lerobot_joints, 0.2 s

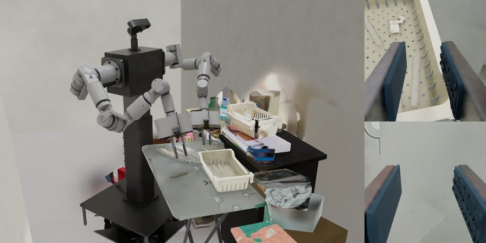R joints -36 73 61 -95 17 116 69, 563 -345 169, 45 -20 -87, -66 -73 -17, 34. L joints -12 103 43 -66 145 -9 85, 558 -105 144, 50 -66 -55, -80 -61 0, 24. Camera 1381 -1537 856, -53 78 -34, 83 56 0
{"right_j1.pos": -36.2, "right_j2.pos": 72.8, "right_j3.pos": 61.2, "right_j4.pos": -95.1, "right_j5.pos": 17.5, "right_j6.pos": 115.7, "right_j7.pos": 68.9, "right_grip.pos": 37, "left_j1.pos": -11.8, "left_j2.pos": 102.5, "left_j3.pos": 42.7, "left_j4.pos": -66.2, "left_j5.pos": 144.7, "left_j6.pos": -8.8, "left_j7.pos": 85.3, "left_grip.pos": 26}

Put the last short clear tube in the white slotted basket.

{"done": true}
